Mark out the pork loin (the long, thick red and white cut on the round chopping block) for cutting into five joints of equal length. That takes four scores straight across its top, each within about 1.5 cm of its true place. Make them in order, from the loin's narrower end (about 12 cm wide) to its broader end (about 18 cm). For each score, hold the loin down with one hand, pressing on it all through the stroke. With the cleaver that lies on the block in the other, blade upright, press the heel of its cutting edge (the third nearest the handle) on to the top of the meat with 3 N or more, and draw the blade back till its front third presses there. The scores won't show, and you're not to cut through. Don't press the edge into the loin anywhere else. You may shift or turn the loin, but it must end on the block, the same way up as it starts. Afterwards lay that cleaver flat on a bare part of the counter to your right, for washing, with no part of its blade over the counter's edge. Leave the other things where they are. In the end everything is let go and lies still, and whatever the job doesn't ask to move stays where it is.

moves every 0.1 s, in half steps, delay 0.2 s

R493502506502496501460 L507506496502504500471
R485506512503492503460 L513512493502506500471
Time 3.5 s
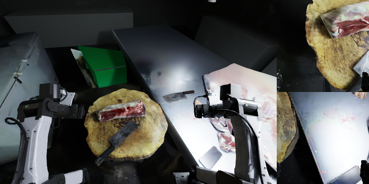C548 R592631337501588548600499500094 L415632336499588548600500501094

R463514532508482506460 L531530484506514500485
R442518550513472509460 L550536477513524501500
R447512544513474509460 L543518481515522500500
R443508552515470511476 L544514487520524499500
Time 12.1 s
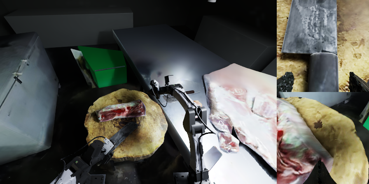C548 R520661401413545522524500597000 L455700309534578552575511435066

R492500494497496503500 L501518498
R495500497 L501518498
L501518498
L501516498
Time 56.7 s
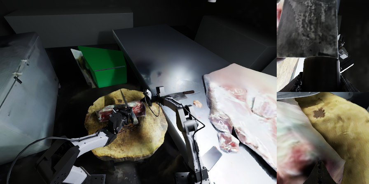C548 R508688403412542522524498597000 L489663362543525587508403524038

R521626468465512478500 L504602396455500520490
R521626468465512478500 L502602396457500519490
R521626468465512478500 L501602399457500519490
R521626468465512478500 L499604407458502521490
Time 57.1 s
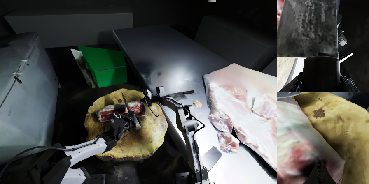C548 R508688403412542522524498597000 L493662353543526586508403525038

R521626468465512478500 L497604414458502521490
R521626468465512478500 L494572437467498517490
R521626468465512478500 L493538456478496510490
R521626468465512478500 L493498479488494503490
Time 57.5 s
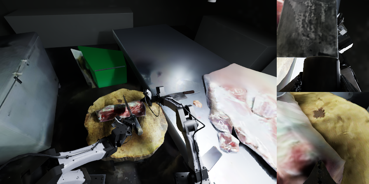C548 R508688403412542522524498597000 L496660344544527586509404526038

R521626468465512478500 L493458498501492496490
R521626468465512478500 L500454515504498499490
R521626468465512478500 L507448527507502502490
R521626468465512478500 L501442551509504502490
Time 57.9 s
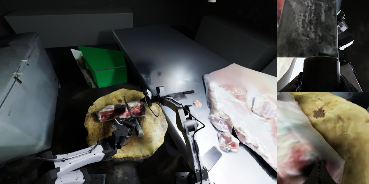C548 R508688403412542522524498597000 L497659342544528585508404527038

R521626468465512478500 L494442574511502503490
R521626468465512478500 L491442587513500503490
R521626468465512478500 L493442586515500502490
R521626468465512478500 L502440565515504500490
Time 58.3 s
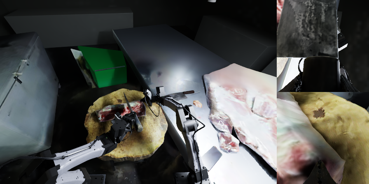C548 R508688403412542522524498597000 L495655352544526586507404526038

R520626466465512478500 L519432567517506496490
R521626468465512478500 L531426575520506491490
R521624468465512478500 L536426577522504488490
R521626468465512478500 L536432584522502488490
